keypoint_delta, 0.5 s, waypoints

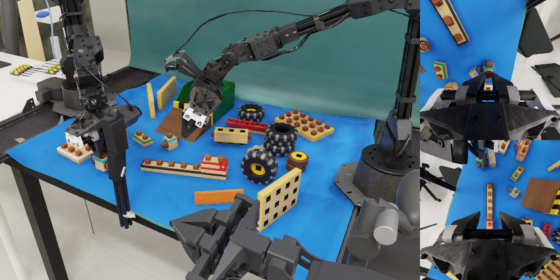R -54 414 760, -49 87 10, 19 0 98, 47. L -269 488 764, 0 100 2, -53 1 -85, 13. Camera 546, 0 51 86, 100 0 0

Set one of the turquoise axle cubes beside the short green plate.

R500500500499500496501500504 L477424617515499503487500487
